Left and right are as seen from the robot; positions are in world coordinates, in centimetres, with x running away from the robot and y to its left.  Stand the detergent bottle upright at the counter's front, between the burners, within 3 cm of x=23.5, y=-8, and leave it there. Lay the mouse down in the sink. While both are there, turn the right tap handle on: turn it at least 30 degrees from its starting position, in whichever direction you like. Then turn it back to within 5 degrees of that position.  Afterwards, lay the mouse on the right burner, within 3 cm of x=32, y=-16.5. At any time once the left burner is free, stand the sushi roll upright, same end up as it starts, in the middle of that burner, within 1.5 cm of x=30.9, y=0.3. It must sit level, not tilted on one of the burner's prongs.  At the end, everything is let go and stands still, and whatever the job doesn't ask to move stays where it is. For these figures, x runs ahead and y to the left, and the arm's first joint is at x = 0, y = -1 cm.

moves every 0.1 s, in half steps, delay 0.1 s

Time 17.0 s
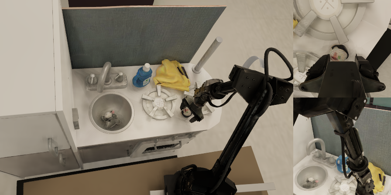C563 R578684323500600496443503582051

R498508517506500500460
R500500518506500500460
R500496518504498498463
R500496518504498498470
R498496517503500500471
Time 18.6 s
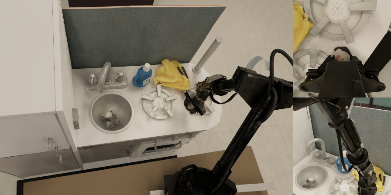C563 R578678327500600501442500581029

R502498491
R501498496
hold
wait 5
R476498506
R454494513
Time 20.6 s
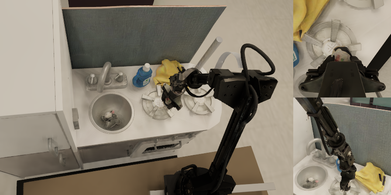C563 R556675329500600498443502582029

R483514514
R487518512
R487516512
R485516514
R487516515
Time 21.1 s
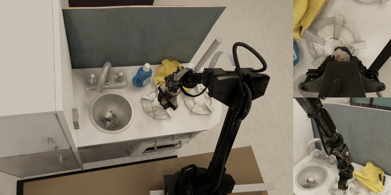C563 R553678329500600496443503582029

R488512514
R491506513
R493502515
R493502515
R493502515
R493502515
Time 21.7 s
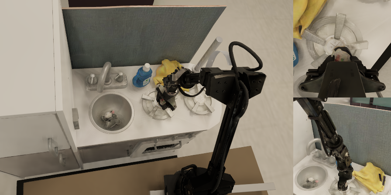C563 R553679330500600496443503582029

R495502509
R497502503
hold
hold
hold
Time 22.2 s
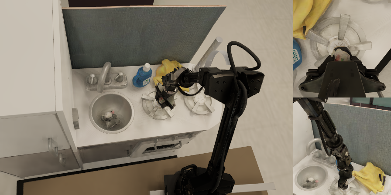C563 R552679331500600498443502582029

R498502506
R497506513
R496510507
R499514502
R500516500
R500516500
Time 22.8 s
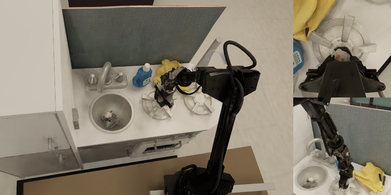C563 R551681333500600498443502582029

R501510498
R501504498498498499517
R500500500500500500517
R501500498500500500514
hold
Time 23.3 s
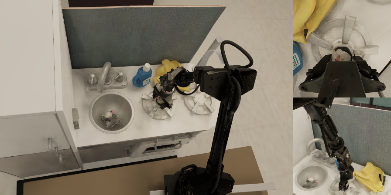C563 R551683333500600498443502582044

hold
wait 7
R498472499500498500500
R499444502500494500500
R496424507500480500500
R494420510502466501500
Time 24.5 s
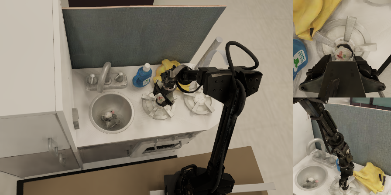C563 R551677334500600498441501580045

R487422518503462500500
R481426526503462500500
R471432543504460501500
R464440554504460501500
R459452557504462501500
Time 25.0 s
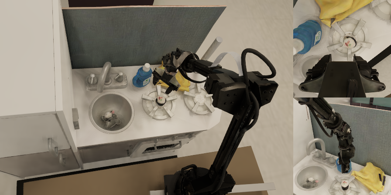C563 R547661339500600496417502556045

R462464554503464500500
R473480535501476498500
R479492527500480500500
R477494527498478499500
R477494527498482499500
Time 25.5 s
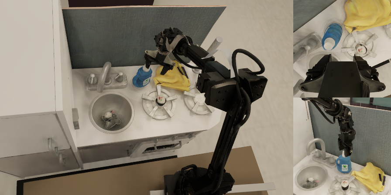C563 R540653349500600499406500534045

R482498521498484499500
R487506515500488500500
R492512509500490500500
R495514506498490499500
R493514508500490500500
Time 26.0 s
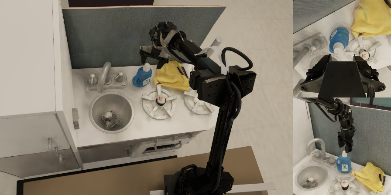C563 R537654353500600498403501524045

R492512509500492500500
R493512508500492500500
R495506506500494500500
R495502503
hold
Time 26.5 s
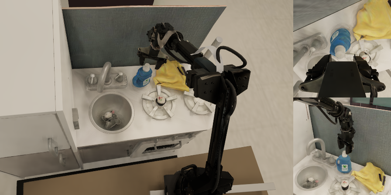C563 R536657354501600497402501519045

hold
hold
R495516503500496500500
R495530506501494498500
R496534502
R499532502
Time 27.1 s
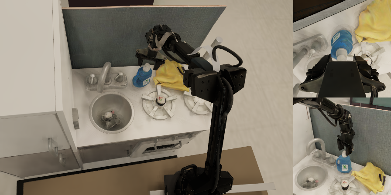C563 R535660355501600498402501518045

R500524500
R501520498
R503512500500498500460
R501506498500498500460
R501502498500500500469
